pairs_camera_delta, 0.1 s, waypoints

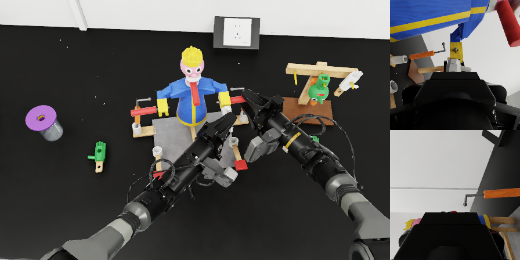R 121 -72 785, -64 -69 33, -4 46 89, 31. L 77 -15 758, 67 -68 29, 3 -37 -93, 49. Camera 824, 1 -49 -87

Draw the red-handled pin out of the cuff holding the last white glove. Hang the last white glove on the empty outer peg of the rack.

R: position x=-1 y=-1 z=-4 rotation rx=+0.2 ry=-0.4 rz=+0.2 grip=-1 | L: position x=+2 y=+0 z=-1 rotation rx=+0.0 ry=+0.2 rz=+0.5 grip=+2
